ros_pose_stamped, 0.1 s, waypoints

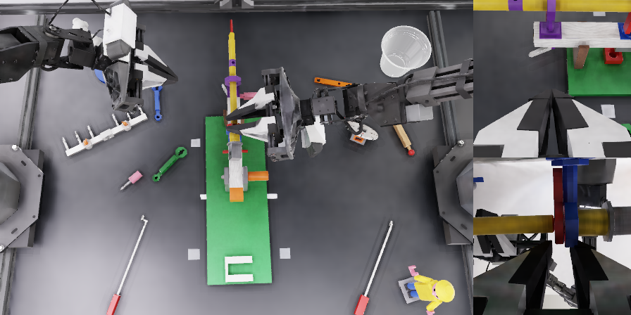R 105 6 136, -3 96 -27, -100 -3 1, 14. L 192 118 124, 2 -82 -58, -100 -3 1, 0. Camera -156 -7 800, 29 1 -96, -1 -100 -1
right_pose: {position: {x: 0.1050, y: 0.0059, z: 0.1364}, orientation: {x: -0.570, y: 0.557, z: 0.437, w: 0.416}}
right_gripper: {position: 0.0138}
left_pose: {position: {x: 0.1920, y: 0.1180, z: 0.1240}, orientation: {x: 0.639, y: -0.616, z: 0.326, w: 0.325}}
left_gripper: {position: 0.0000}

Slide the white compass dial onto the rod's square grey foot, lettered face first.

right_pose: {position: {x: 0.1072, y: -0.0110, z: 0.1469}, orientation: {x: -0.565, y: 0.557, z: 0.440, w: 0.420}}
right_gripper: {position: 0.0148}
left_pose: {position: {x: 0.1920, y: 0.1180, z: 0.1240}, orientation: {x: 0.640, y: -0.613, z: 0.329, w: 0.327}}
